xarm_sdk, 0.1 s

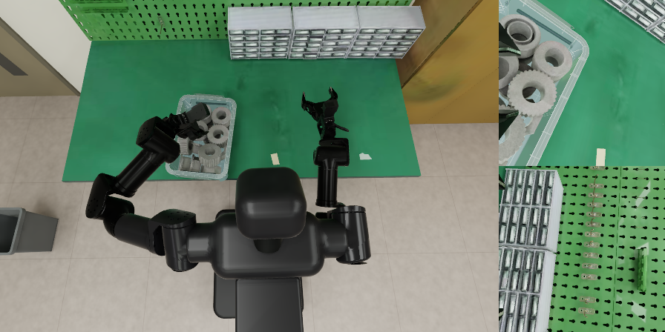R 622 -257 305, 99 12 0, 12 -99 7, 106. L 474 223 282, 41 -41 -82, -89 -39 -25, 56. Camera -34 40 1261, 32 0 -95, -3 -100 -1
right.set_servo_cartesian([622.1, -257.0, 304.7, 85.9, -86.1, 101.2])
right.set_gripper_position(850)
left.set_servo_cartesian([474.2, 222.6, 281.9, -162.9, -31.3, -75.5])
left.set_gripper_position(451)

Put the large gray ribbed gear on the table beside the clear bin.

left.set_servo_cartesian([463.7, 221.7, 275.8, -167.4, -23.8, -78.5])
left.set_gripper_position(440)
